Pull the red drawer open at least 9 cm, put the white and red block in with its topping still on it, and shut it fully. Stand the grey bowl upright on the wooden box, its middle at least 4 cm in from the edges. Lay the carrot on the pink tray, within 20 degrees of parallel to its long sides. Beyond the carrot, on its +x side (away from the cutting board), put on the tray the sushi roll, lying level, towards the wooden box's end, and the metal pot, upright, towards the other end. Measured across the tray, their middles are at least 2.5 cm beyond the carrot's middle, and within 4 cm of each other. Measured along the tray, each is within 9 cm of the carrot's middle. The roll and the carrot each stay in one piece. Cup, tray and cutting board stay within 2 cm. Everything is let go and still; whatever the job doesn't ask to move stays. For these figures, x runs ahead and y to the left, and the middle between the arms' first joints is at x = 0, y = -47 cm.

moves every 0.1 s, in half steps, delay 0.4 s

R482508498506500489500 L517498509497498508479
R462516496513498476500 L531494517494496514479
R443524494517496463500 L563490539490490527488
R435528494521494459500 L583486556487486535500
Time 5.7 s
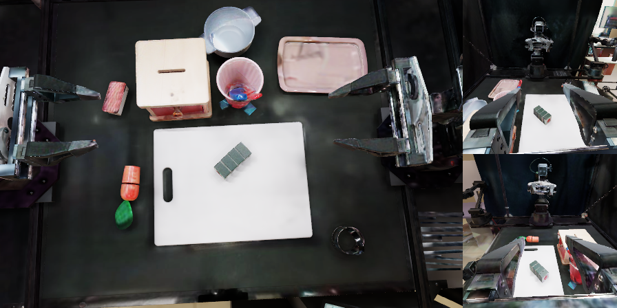C580 R534602281400502494494496600061 L456598280600494508507492401061

R434532493524494456500 L601492574480480545500
R435534491523492455500 L608500590477476551500
R441536491521490456500 L607514602474474554500
R442540493520488458500 L598522608473472552500
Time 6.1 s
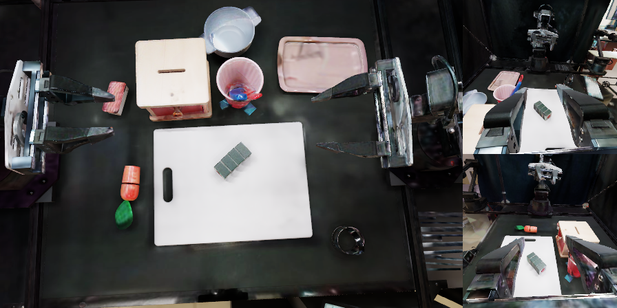C580 R527608280403523494491488599061 L465599285599511512513487402041

R446542491517488458500 L584530614471470548500
R449540494517488458500 L576538616473470547500
R455544494517488458500 L562548619473470547500
R458546494517486458500 L549554620471468545500
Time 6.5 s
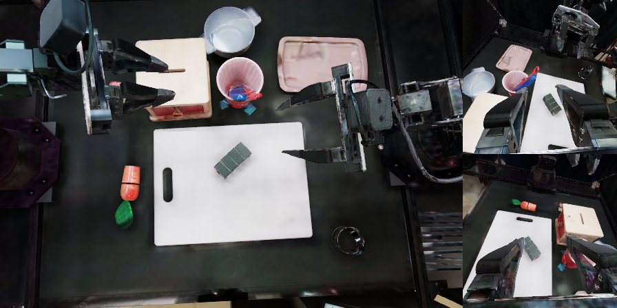C580 R516618279414551494480477595061 L484605301586547521534479408041

R462546493516484456500 L532560620471466542500
R466546491514482458500 L521564617471464542500
R470548490514482458500 L504568615473464544500
R475548491512482458500 L492568612474464542500
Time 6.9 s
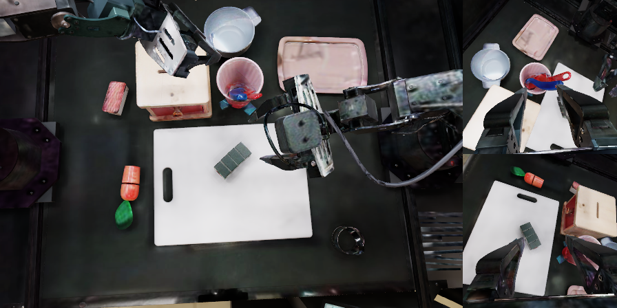C580 R509629278433574496466475591061 L495618321561576523557477421041

R480546489510480459500 L477570605474464539500
R483546491510480459500 L467570597474464539500
R487546490507478459500 L460556582479468532500
R490544490506478458500 L460544565483472528500
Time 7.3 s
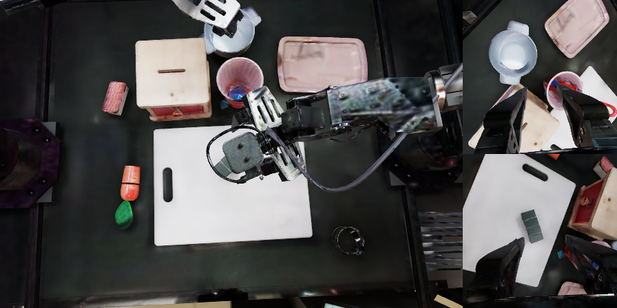C580 R504642278459591498450479584061 L497637341531594516579484440041

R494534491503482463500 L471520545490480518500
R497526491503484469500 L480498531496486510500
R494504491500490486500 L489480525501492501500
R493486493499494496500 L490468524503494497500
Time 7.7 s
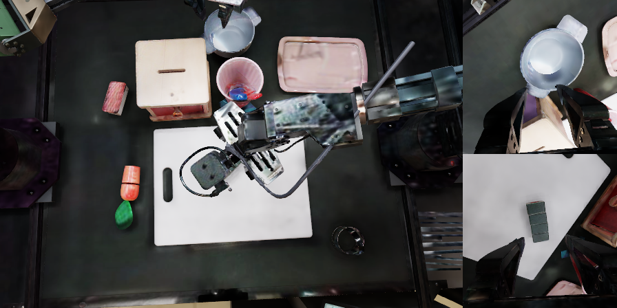C580 R503654277487599500435491576061 L489655355504600503592498460041

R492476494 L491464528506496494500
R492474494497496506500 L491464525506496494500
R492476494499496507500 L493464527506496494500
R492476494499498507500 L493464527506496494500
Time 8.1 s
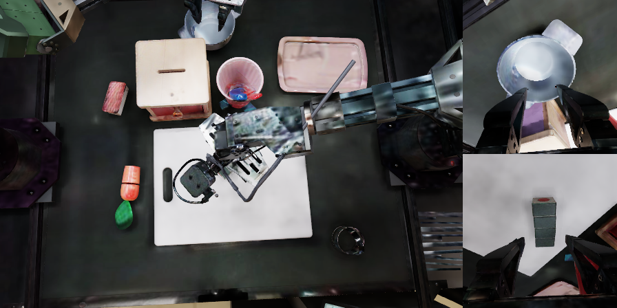C580 R503661277502600501430501572061 L488659355497600498593502463041

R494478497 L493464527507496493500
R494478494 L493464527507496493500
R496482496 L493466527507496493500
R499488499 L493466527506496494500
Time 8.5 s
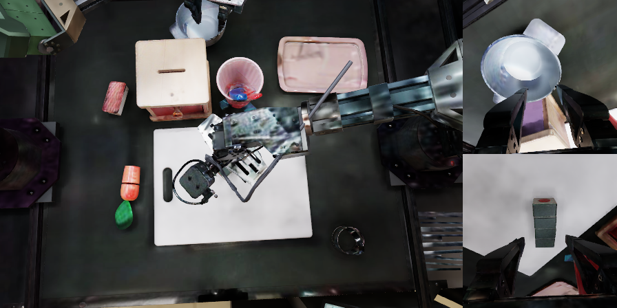C580 R503661276503600501430501571061 L488659355496600498593502463041

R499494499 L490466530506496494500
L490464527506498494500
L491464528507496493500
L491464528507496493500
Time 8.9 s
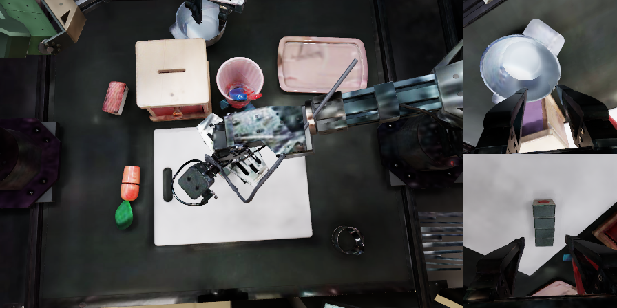C580 R502658276500600500429500571061 L489659355497600498593502464041

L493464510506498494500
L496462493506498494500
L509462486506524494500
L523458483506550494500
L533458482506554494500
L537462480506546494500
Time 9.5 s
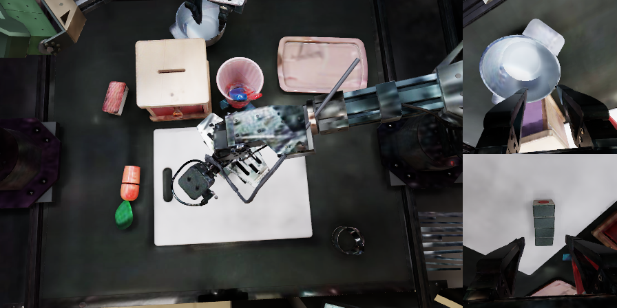C580 R502658276500600500429500571061 L488660355497600498593502464041

L531470480504528496500
L518472487503514497500
L514474492501506496500
L513476490501504496500
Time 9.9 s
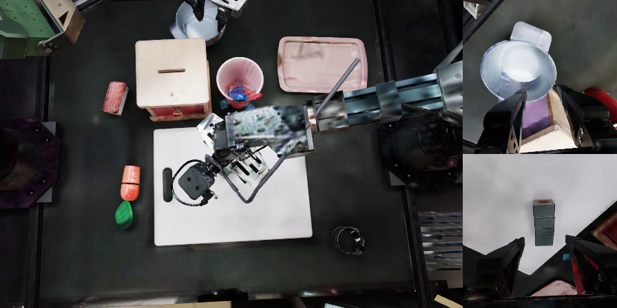C580 R502658276500600500429500571061 L490658354498600500581502441041

L511474492503504494500
L513474493503504494500
L511474492503504494500
L510476493503502494500
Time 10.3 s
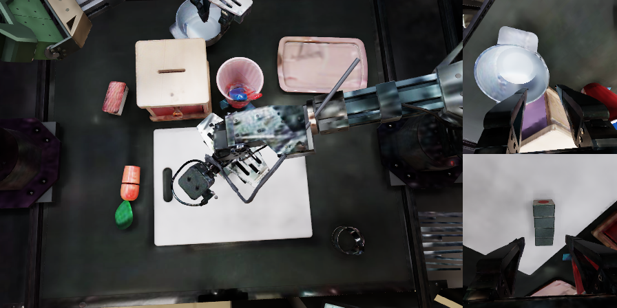C580 R502658276500600501429500571061 L492658353497600499578502437041

L507478496
L503484497
L499492501
hold
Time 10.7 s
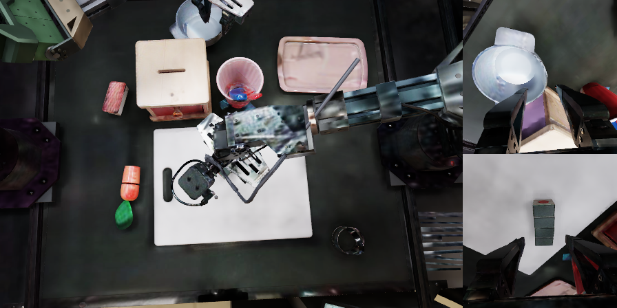C580 R502658276500600501429500571061 L493657353498600500577501437041

hold
hold
hold
hold
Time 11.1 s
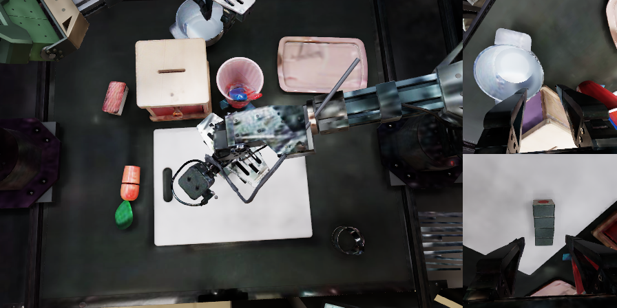C580 R502658276500600501429500571061 L493654352500600501577500436041

hold
hold
hold
R500514500 L501512501
R501526501500502500500 L504528501
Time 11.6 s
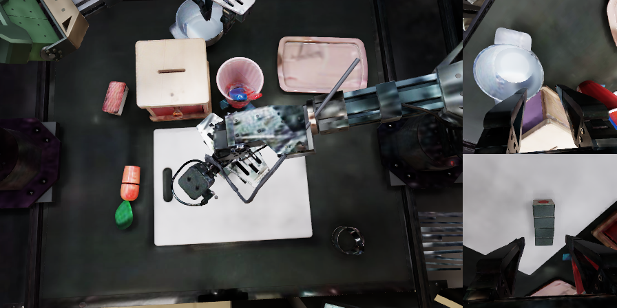C580 R502658276500600501429500571061 L493655352500600500577500436041

R504544501 L504542501
R511562503500504494500 L506554500
R513570501501504493500 L501560499
R514568503501504493500 L500566500
R514560503500502494500 L499564496497500506500
R511554503500502494500 L497558497497502506500
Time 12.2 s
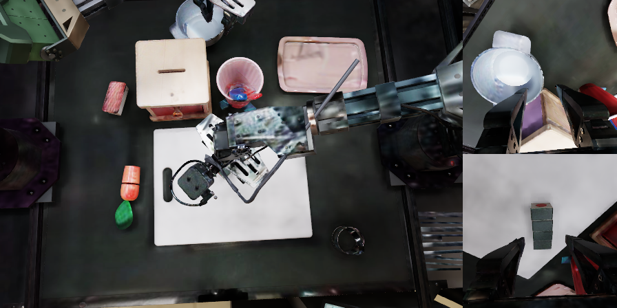C580 R501661276497600500429498571061 L494658353502600502577500436041

R513540501501502493500 L497544497
R514530503500502492500 L494536497
R514526503500502492500 L496530496
R514522503501502493500 L494528497
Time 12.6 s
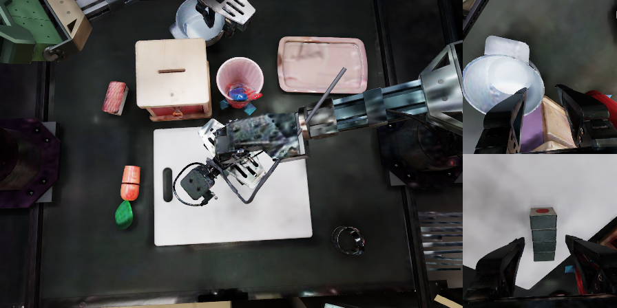C580 R501668276497600500430498571061 L495664353502600502577500436041

R513522501501500493500 L496524496499500504460
R514520503500500494500 L497524497499500504460
R511516503 L496520499499500504474
R506510503 L499512499499500501494
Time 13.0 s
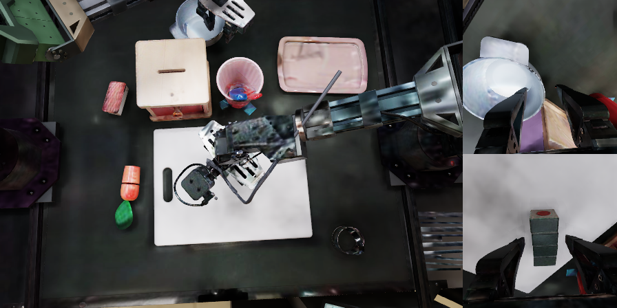C580 R501669276497600500430498571061 L495665353502600502577500436041

R503506500 L500510497
L499510499
L499510499
R501502501500502500462 L499510499
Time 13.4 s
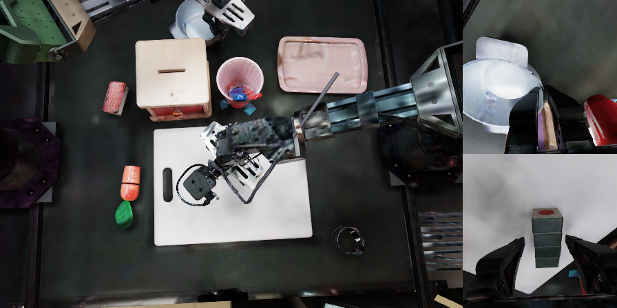C580 R503671276499600500430499571061 L494667353501600501577500436004

R501502501500502500462 L500510497
R499500501500500500476 L497510500
R497496500500500500488 L499510499
R500500503501500499488 L499508499
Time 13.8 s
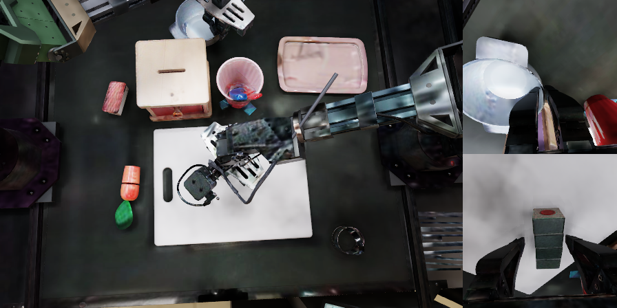C580 R503672276500600500430500571048 L494667353501600501577500436004

R499500501500500500488 L499510499
L499510499
L499510499
L499510499
